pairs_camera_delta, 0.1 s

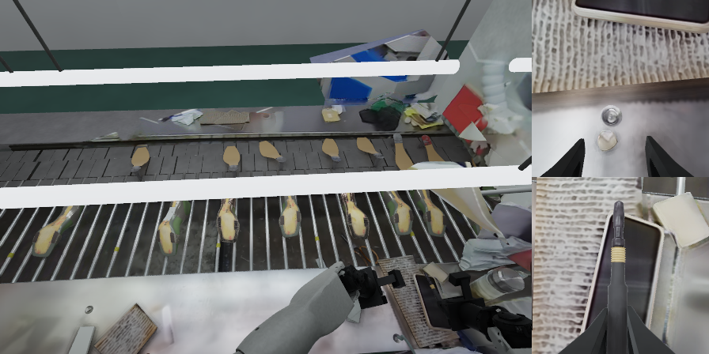R 517 370 766, -8 16 98, 99 -12 10, 14. L 347 356 810, 67 42 61, 8 77 -63, 47. Base. Camera 900, 0 -63 -78

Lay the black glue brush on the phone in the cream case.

R: position x=+1 y=+6 z=+3 rotation rx=-0.4 ry=+0.0 rz=+0.1 grip=-14 | L: position x=-5 y=+8 z=+12 rotation rx=-0.4 ry=-0.4 rz=+0.6 grip=-1 | base forward=+0 left=+0 turn_left=+0.0
